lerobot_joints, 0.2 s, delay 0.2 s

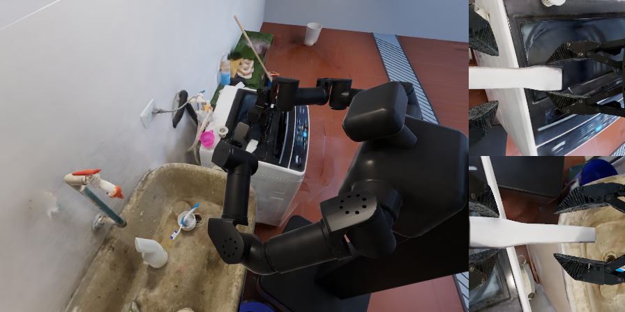R joints -53 -41 54 -109 8 50 83, 455 -113 201, -3 38 -93, 100 9 0, 45. L joints -53 35 -56 -112 20 63 -51, 446 -20 203, 6 -61 -79, -100 -9 -1, 63. Camera 145 520 1018, 33 -51 -79, -83 -55 0
{"right_j1.pos": -52.5, "right_j2.pos": -41.5, "right_j3.pos": 53.9, "right_j4.pos": -108.6, "right_j5.pos": 7.7, "right_j6.pos": 49.9, "right_j7.pos": 83.0, "right_grip.pos": 48, "left_j1.pos": -53.3, "left_j2.pos": 34.7, "left_j3.pos": -55.8, "left_j4.pos": -112.4, "left_j5.pos": 19.7, "left_j6.pos": 62.6, "left_j7.pos": -50.8, "left_grip.pos": 66}

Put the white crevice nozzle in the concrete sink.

{"right_j1.pos": -52.5, "right_j2.pos": -41.5, "right_j3.pos": 53.9, "right_j4.pos": -108.6, "right_j5.pos": 7.7, "right_j6.pos": 49.8, "right_j7.pos": 83.0, "right_grip.pos": 0, "left_j1.pos": -53.4, "left_j2.pos": 34.3, "left_j3.pos": -56.6, "left_j4.pos": -112.0, "left_j5.pos": 19.1, "left_j6.pos": 62.6, "left_j7.pos": -50.7, "left_grip.pos": 0}
